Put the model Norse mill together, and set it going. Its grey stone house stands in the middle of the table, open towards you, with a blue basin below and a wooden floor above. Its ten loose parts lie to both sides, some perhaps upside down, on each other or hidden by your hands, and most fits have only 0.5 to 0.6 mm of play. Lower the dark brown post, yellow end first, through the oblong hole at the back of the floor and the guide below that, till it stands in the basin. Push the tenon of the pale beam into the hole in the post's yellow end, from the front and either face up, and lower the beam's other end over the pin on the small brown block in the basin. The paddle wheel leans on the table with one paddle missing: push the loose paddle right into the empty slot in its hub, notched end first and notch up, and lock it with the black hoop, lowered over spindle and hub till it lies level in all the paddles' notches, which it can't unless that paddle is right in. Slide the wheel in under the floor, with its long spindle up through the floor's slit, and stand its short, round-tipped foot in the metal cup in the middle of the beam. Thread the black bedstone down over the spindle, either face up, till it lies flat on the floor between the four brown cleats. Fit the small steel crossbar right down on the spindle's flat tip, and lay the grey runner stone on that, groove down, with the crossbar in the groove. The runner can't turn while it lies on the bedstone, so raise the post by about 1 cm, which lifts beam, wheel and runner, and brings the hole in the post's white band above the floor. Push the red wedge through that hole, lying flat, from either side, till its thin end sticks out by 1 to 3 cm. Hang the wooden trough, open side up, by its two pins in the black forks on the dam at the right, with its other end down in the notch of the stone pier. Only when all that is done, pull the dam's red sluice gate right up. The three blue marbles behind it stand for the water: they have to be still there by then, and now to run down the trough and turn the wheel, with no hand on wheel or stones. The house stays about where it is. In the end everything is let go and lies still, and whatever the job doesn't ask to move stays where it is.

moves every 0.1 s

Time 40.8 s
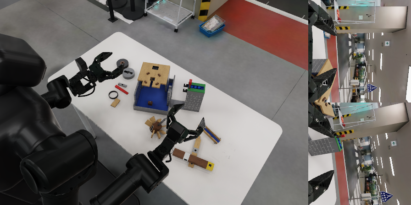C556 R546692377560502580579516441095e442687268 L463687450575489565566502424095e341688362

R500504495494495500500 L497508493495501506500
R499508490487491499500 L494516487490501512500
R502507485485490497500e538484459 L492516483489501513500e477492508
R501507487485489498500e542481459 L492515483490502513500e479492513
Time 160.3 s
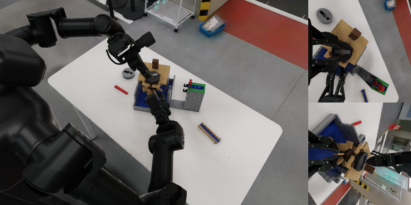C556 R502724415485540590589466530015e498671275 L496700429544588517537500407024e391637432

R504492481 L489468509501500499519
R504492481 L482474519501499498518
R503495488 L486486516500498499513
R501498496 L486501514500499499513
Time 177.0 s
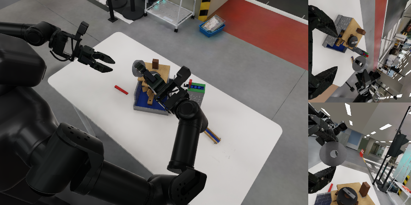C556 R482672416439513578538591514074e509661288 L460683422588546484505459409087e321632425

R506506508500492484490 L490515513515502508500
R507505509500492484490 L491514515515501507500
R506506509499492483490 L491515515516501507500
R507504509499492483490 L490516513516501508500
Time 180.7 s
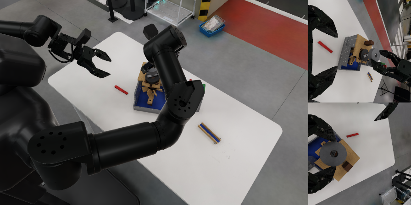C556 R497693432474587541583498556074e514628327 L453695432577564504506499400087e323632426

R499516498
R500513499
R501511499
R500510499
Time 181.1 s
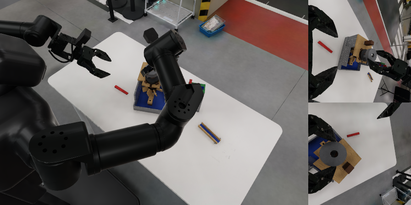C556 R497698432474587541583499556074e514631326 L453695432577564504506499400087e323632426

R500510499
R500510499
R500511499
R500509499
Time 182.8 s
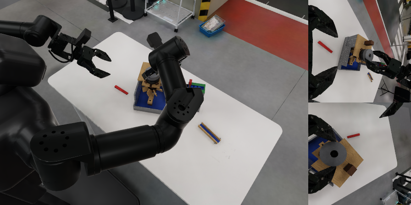C556 R497703431468586540582504557074e514633326 L453695432577564504506499400087e323632426

R500502500
hold
R500501500
R500501500
hold
R500501500
hold
R500501499
R500501499
R500501500
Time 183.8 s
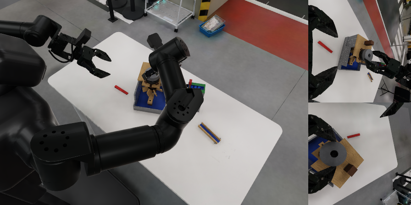C556 R497704431468586540582504557074e514634326 L453695432577564504506499400087e323632426

R500502500
R500502500
R500503500
R500503501
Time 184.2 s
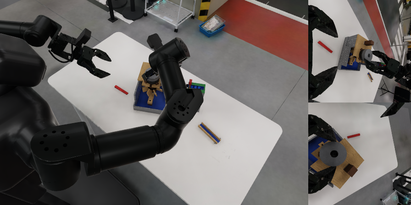C556 R497704431468586540582505557074e513634326 L453695432577564504506499400087e323632426

R500503501
R501503501
R501502500
hold
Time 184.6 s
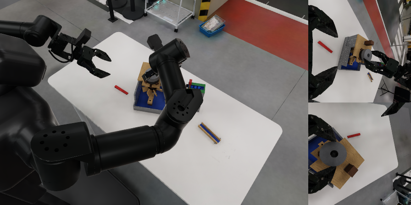C556 R497705432468586540582505557074e513634326 L453695432577564504506499400087e322632426

hold
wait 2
R500500500500500500514 L496513506501507501495
R500500500500500500511 L492526511501514501495
R500500500500500500509 L492523511499508501494
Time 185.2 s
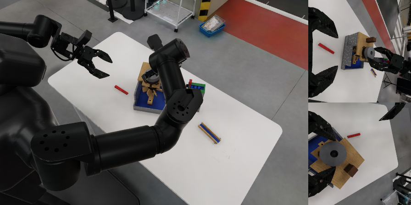C556 R497705432468586540582504557082e513634326 L452700435576564495494500400083e322633426

R502487498 L492524510499508502494
R503474496 L492527511500513501494
R504476498 L493522510499508501494
R503481501502503500500 L493523510499508501494
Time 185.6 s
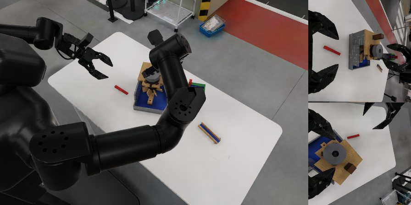C556 R498698430468586540583504556084e515631325 L449709439574565484479500402076e324636426

R503482500502506501500 L493527512500514500494
R502485501502504500500 L494522510500508501494
R502494504503508500495 L494522511500508501494
R500499508504513501495 L493526511500514501494
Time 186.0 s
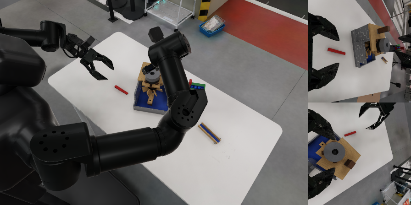C556 R500694432474584547589501546083e515633323 L445719442569566471461500408068e329641427

R498500505503509502494 L494522512500508501494
R497500506503510502494 L496520512500508500494
R499501509505515501494 L493526513500513501494
R495500507504509501494 L495521511500508501494
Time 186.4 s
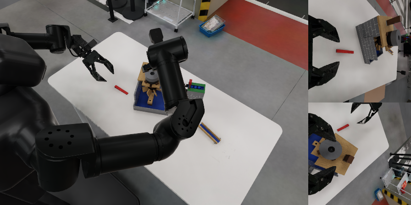C556 R501695435483581555595500530076e513640322 L442729446563567461447499415061e337649428

R495501506503509502494 L502520507500506500494
R500500509504513501494 L505523503500508500494
R495501506503510502494 L505520501500505501494
R495501507504511502494 L503508503500501500494
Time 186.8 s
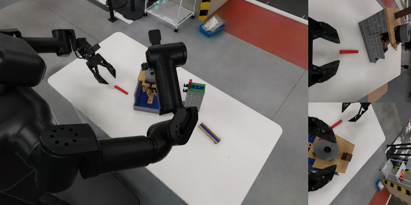C556 R501695438493579562599498514069e508649323 L443736448559568456440499420054e345654428

R499501510506516502494e485524501 L502500502500500499494e503505498
R496503510506517503494e483525501 L501499500500500500494
R499504510505517502494 L502499500499500500494
R496504510504511502494 L502499499500500500494
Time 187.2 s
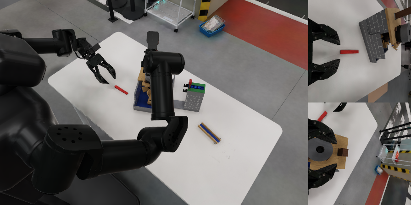C556 R502696442508574567599499490062e502658324 L443737448559568456440499420047e345655427

R494505509503505502494 L502499501500500499494
R500504507502504501494e502498499 L500499500500501500494
R500505506501504501494e504495499 L500500501500500500494
R504507504500504499494 L502499500500500500494
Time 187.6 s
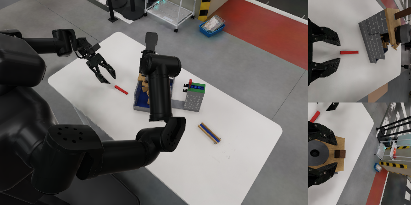C556 R502697445512571569599500483055e500659324 L443737448559568456440499420039e345655427

R501505505500504500495 L501499500500500500494
R499504504
R499502502
hold
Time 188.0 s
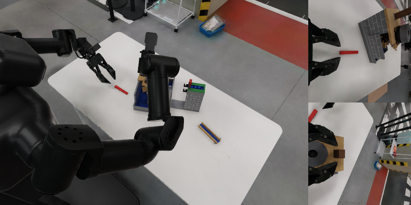C556 R502699446513572569598500480051e499660325 L443736448559567455440499420035e345655427

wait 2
L504505496
L507509493500499500500
L505508493
L502508493
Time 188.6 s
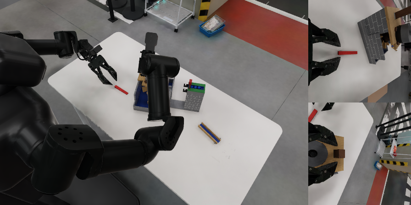C556 R502699446513572568598501480051e499660325 L446738446560567456441500419035e346656427

L503508494
L503509494
L502509495500499501500
L502506496
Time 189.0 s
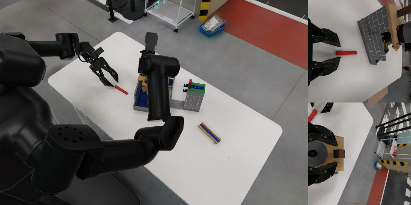C556 R502699446513572569598501480051e499660325 L447740445560568457442500419035e347657427

L502506495
L503507495
L501506496
L499504498499500500466
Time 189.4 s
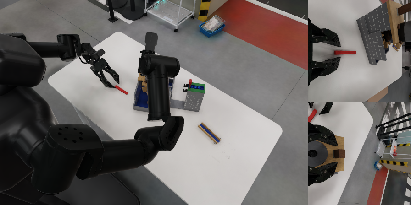C556 R502699446513572569598501480051e499660325 L449741444560567457441500419030e348658426

L498503499500500500466
L499502498500500501476
L499502499500500501488
L498502500500500500488
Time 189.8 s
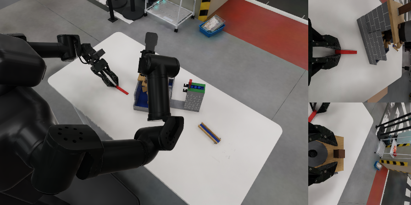C556 R502699446513572569598501480051e499660325 L449742444560567457441500419013e348658426

L498502500500500500488
L499501499
L499501499
hold
